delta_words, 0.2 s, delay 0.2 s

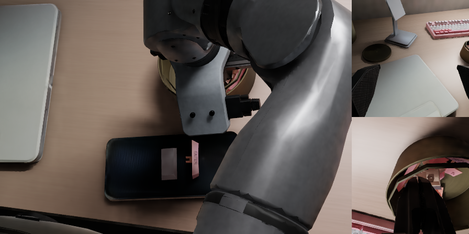R -99 669 283, 10 99 10, -100 10 1, 0. L -459 518 231, 51 26 82, 86 -3 -52, 82. Camera 708, -22 92 32, 97 23 0

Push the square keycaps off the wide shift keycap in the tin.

R right 2 down 11 away 1 tipaway 0 L right 0 tipaway 0
